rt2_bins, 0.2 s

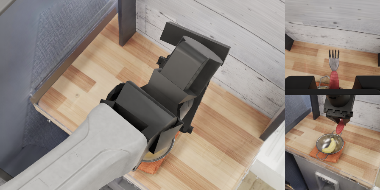R 303 -4 101, 60 11 -79, 18 -98 0, 19. Camera 68 -111 763, 31 23 -92, 60 -80 0

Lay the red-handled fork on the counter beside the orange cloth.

0 124 116 128 129 127 129 255
